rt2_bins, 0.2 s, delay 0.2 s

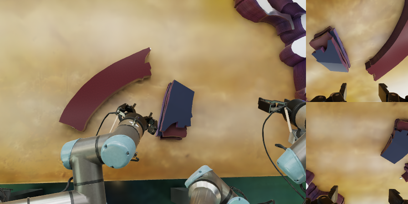R 375 -524 418, 48 1 -88, 0 100 2, 87. L 351 -103 310, 52 -28 -81, 47 88 0, 59. Camera 147 -1 1236, 25 -15 -96, 0 -99 15

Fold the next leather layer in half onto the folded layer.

0 128 128 128 128 128 128 0 128 128 128 128 128 128 82
